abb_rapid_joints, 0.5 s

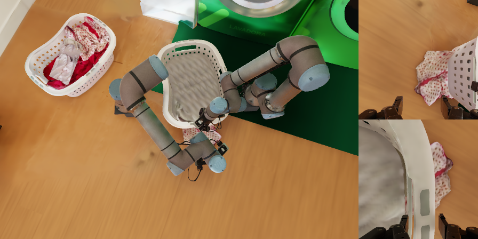R joints 188 -93 142 -152 -90 2, -189 -46 250, -3 25 -97, -99 -12 0, 49. L joints 306 -62 81 -94 -82 299, -384 -69 312, 30 4 -95, 95 10 30, 60. Camera -596 58 1703, 29 2 -96, -4 -100 -3
T_ROB_R: MoveAbsJ [188.4,-93.5,141.6,-152.3,-90.1,2.0], vmax, fine, tool0;
T_ROB_R: g_MoveTo 48.7;
T_ROB_L: MoveAbsJ [305.9,-61.6,81.2,-93.9,-82.1,299.3], vmax, fine, tool0;
T_ROB_L: g_MoveTo 59.8;

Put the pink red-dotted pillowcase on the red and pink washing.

T_ROB_R: MoveAbsJ [185.9,-96.4,141.3,-148.9,-88.1,0.0], vmax, fine, tool0;
T_ROB_R: g_MoveTo 0.0;
T_ROB_L: MoveAbsJ [307.3,-56.0,100.0,-119.0,-81.2,302.5], vmax, fine, tool0;
T_ROB_L: g_MoveTo 60.5;
